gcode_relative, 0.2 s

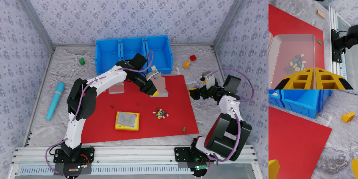R 327 -343 134, 71 45 -54, 52 -85 -2, 93. L 272 -114 157, -36 -78 -51, -76 -7 65, 1. Camera -169 -5 950, 50 0 -86, -1 -100 -1

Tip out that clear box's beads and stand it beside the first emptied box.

T1 G91 G1 X0.0 Y0.0 Z0.0 A0.0 B0.0 C0.0 S93.6
T2 G91 G1 X13.9 Y20.7 Z-6.3 A-0.3 B-4.9 C0.2 S0.0
